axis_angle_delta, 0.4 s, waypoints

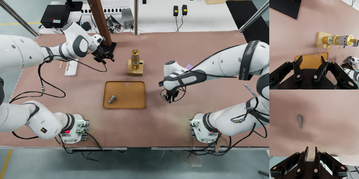R 169 -285 58, -52 -24 -82, 41 -91 0, 29. L 447 221 226, 1 -41 -91, 1 -91 41, 75. Camera -53 17 935, 35 1 -94, -1 -100 -1

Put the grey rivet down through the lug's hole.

right position: 1.0 0.8 0.4; rotation: 0.18 0.58 0.80 16.0; gripper: 2.8
left position: 0.0 0.0 0.0; rotation: 0.13 -0.97 0.21 0.1; gripper: 7.5
